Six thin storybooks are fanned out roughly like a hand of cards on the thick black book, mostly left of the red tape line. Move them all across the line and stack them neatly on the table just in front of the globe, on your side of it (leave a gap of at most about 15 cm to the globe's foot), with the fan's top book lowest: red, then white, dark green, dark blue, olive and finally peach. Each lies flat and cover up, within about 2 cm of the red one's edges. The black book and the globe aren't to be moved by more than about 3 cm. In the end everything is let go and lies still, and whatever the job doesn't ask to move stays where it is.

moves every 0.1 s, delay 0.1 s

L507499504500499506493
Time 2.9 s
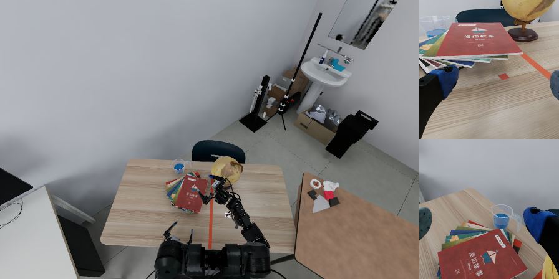C552 R497729357423505563563498577093e566745284 L473787316539493592592505461093e459744242

L514498509500498511493
L523496513500497516486
L526496514500496518490
L525494513501496518488
L521495511500496518493
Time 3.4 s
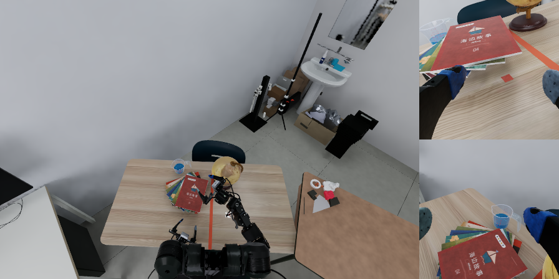C552 R497729357423505563563498577093e566745284 L480787321535504593589528465076e463743239

L515496507500496519494e500497495
L511496505501496519500e496497496
L510498503500498519500
L508498503500497519500
L508497504500496519494
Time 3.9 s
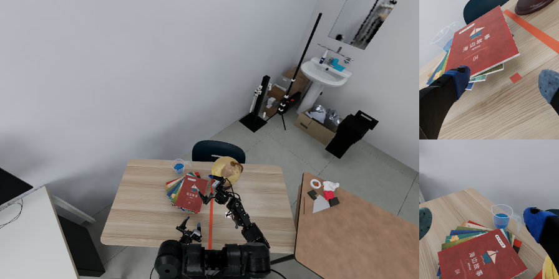C552 R497729357423505563563498577093e566745284 L486786324525517595574560470069e465742236

L509497504500496518494e499500500
L508496504500496518495e497501502
L510496504500498519500
L508496506501497518500
L508496507501496518500
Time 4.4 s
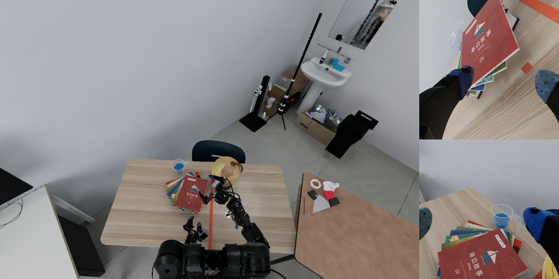C552 R497729357423505563563498577093e566745284 L489787325513525596553580472062e467742236

L508495507501495518494e504505507
L509495506501495517494e501506509
L511495507501498518494
L509497506500497519500
L507498504500498510500
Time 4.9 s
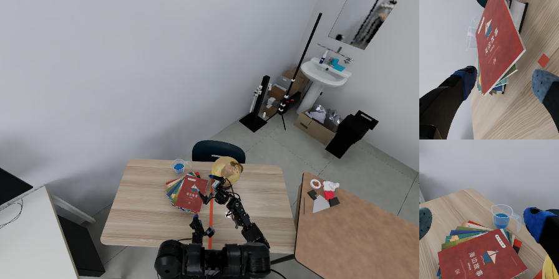C552 R497729357423505563563498577093e566745284 L492785328497526597523594475055e469744239

L509499503500497508500e494507514
L511500502500497512500e480513526
L519500501500501511500
L524502498499504507500
L500500500500500500500
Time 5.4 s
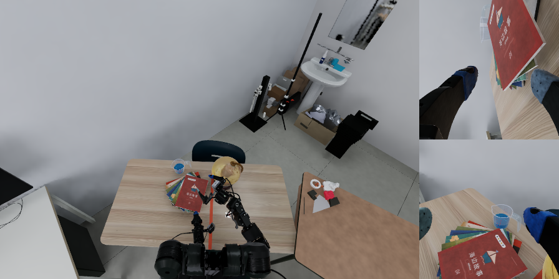C552 R497729357423505563563498577093e566745284 L488784331481523595505597478054e466747245

L500500500500500500500
L491502494
L495502495
L498501498
Le508498493
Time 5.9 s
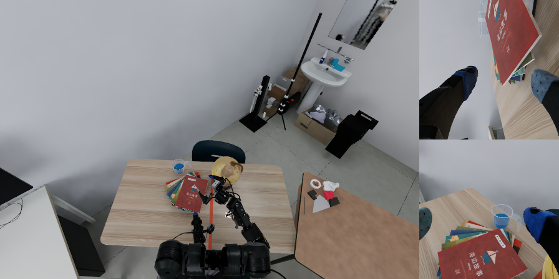C552 R497729357423505563563498577093e566745284 L487785330481524595505597477054e464748247

Le508498493
L499501498
hold
hold
hold
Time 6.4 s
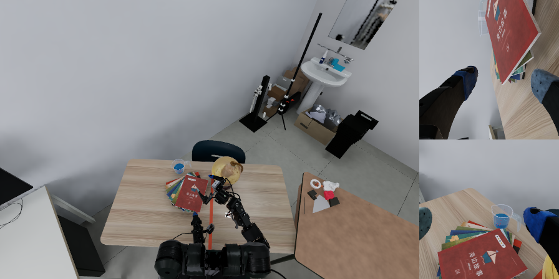C552 R497729357423505563563498577093e566745284 L487785330481524595505597477054e465747246

L505505502500503500500
L509512505499505501500
L511516510499506501500
L512515515500506500500e495508526
L508510519500504500500e493508530
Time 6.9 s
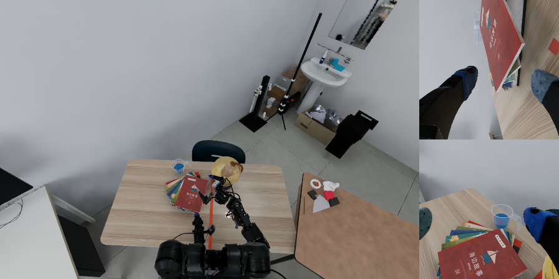C552 R497729357423505563563498577093e566745284 L491791332488526596505597474054e466749250

L503505523502503502500
L499500524
L498500523
L499497520501500500491e493502523
L498496517501499500491e490501523
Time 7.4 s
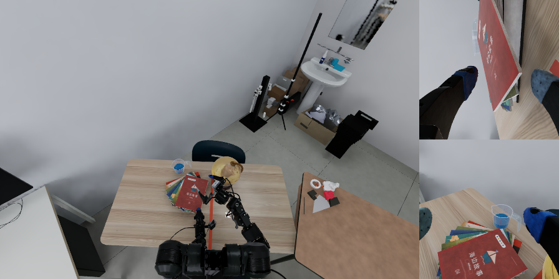C552 R497729357423505563563498577093e566745284 L492792341489525596504597475050e464751259

L500491512503502501480
L499490507504501501484
L498490503504500501476
L500488502504500501483
L501484501504500500483e490498506
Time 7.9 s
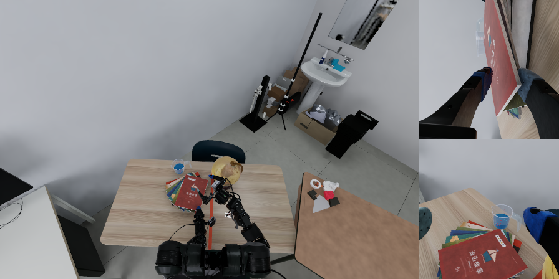C552 R497729357423505563563498577093e566745284 L491790343489522597502598478020e462751264

L500483500503500500491e487498506
L501477501503501501491
L500471501
L501476500
L500482499
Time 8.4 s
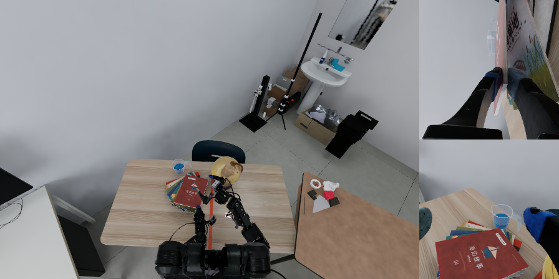C552 R497729357423505563563498577093e566745284 L492781343489519597501598481004e457750264

L500490500e493498504
L500493501e494499505
L500495503
L500493504
L500494504
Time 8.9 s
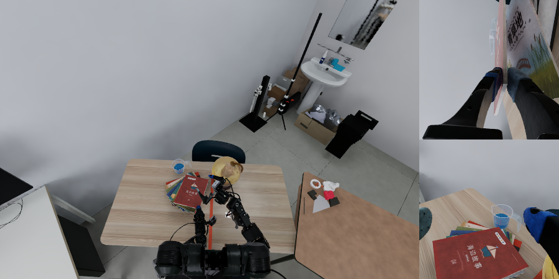C552 R497729357423505563563498577093e566745284 L492779342489520597501598480004e455750265

L500495503
L500496503
L500497502
L500498501
hold
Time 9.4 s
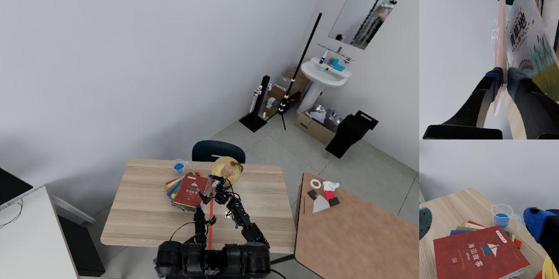C552 R497729357423505563563498577093e566745284 L492778342489519598501598481004e454749265

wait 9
L506500491500510500498
L512500482500519500498
L516503471499528500498
L518505465498533501498
L517505464498534501498
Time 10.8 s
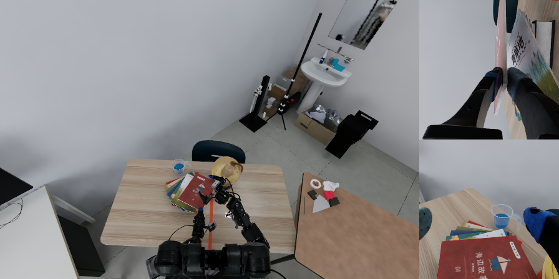C552 R497729357423505563563498577093e566745284 L499776334523516596496599484004e445745264

L516505464499533501498
L516504464499533501497
L517503466499534501498
L517501468499533501498
L516500469500532500498
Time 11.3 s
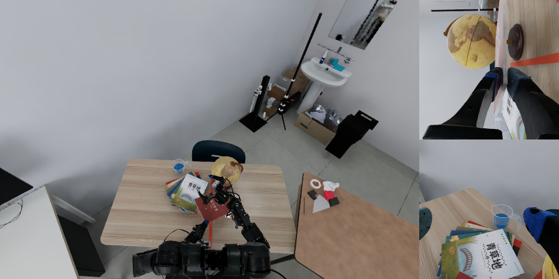C552 R497729357423505563563498577093e566745284 L508778318570518570487598488004e433737266

L518504479499528501498
L520510489499524502497e508507509
L525519513498515504498e521519512
L530524530497508504498
L530521535498503503498
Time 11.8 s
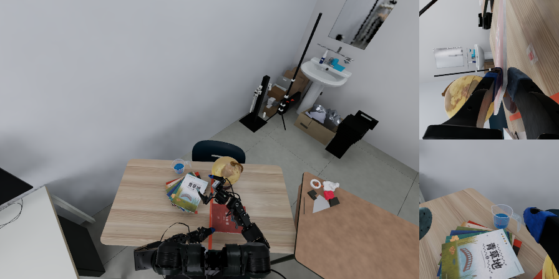C552 R497729357423505563563498577093e566745284 L519786313591525532476597492004e436738273

L527517533499502502498
L519510521
L513504512499501500498
L507501504
L504500501e504503498
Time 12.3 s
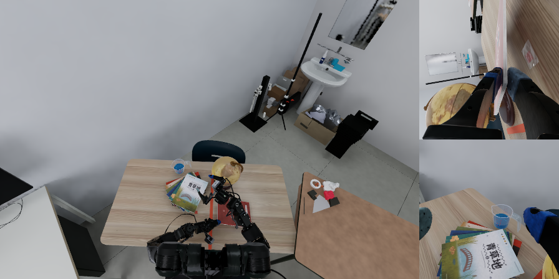C552 R497729357423505563563498577093e566745284 L526791322591529530472596493004e445744280

L502500500e503503496
hold
L502501498
L502500498
L502500498
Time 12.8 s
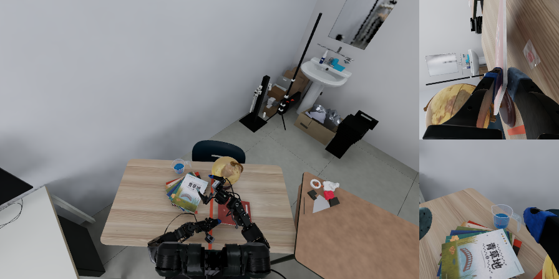C552 R497729357423505563563498577093e566745284 L526790323591528530473596493004e446744280

L501500498
hold
hold
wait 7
L500507501499499501498
L500513502499499503498
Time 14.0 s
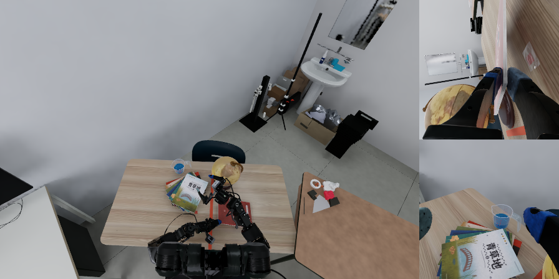C552 R497729357423505563563498577093e566745284 L526791322591528530473596491004e446745280

L499514501498499507514
L498513499497500511506
L498513499496500515516
L497515501495500518511
L498516503495501520523
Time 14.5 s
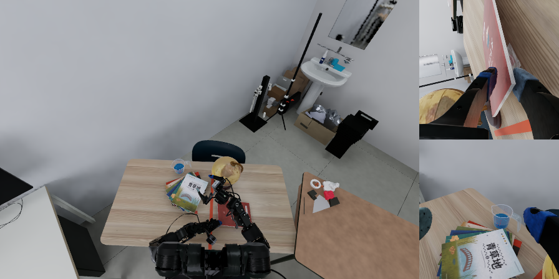C552 R497729357423505563563498577093e566745284 L527797322585544528459590484018e448745280

L500517503495501520516
L502515503495501520522
L502513502495501519514
L491505500499500512507
L480499497501499505500
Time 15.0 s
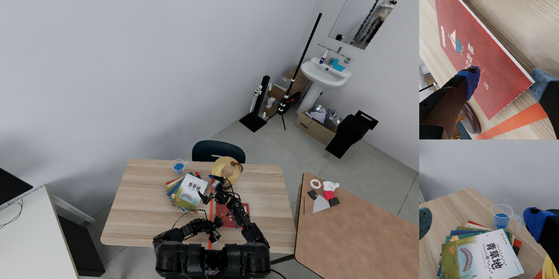C552 R497729357423505563563498577093e566745284 L526804321566572521432569475050e449745283

L468495495503493502500
L462492494505487500500
L466484494507479497500
L469481495508474496500
L472479494509473495500
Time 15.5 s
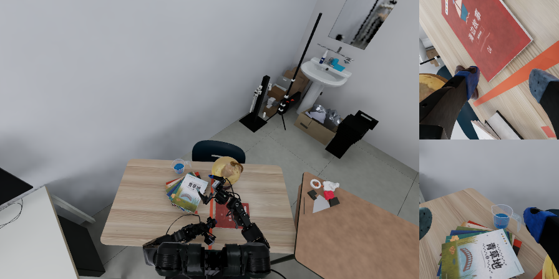C552 R497729357423505563563498577093e566745284 L514797322562566543441575470050e441742275

L473479493509472494500
L473482494508472494500
L474486496508473494500
L475493501509473495500
L476499503509472495500
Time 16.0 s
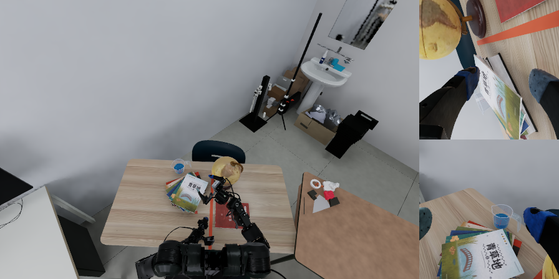C552 R497729357423505563563498577093e566745284 L502785323538548579469587462050e439741260

L477504505509472494500
L477507506509472494500
L478507507509473495500
L480506507508475496500
L486504505506482497500e516508506
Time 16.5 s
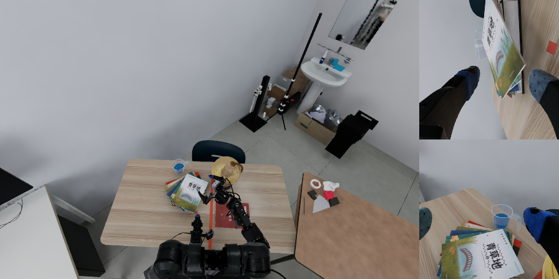C552 R497729357423505563563498577093e566745284 L490785327500529596497596471050e449745254

L491504503504488499500e509506509
L497502503502496500500
L499501502
hold
hold
